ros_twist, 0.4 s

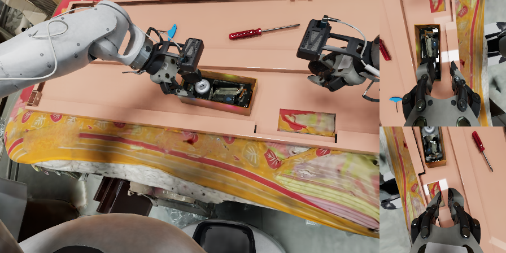R 463 -285 183, 23 62 -75, 94 -35 0, 15. L 451 -3 168, -12 -55 -83, -98 21 1, 33. Camera 148 -198 732, 32 31 -90, 11 -95 -29

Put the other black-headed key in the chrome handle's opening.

right_twist: {linear: {x: 0.000, y: 0.000, z: 0.000}, angular: {x: 0.00, y: 0.00, z: 0.00}}
right_gripper: {position: 0.016}
left_twist: {linear: {x: 0.003, y: 0.003, z: 0.000}, angular: {x: 0.00, y: 0.00, z: 0.01}}
left_gripper: {position: 0.032}
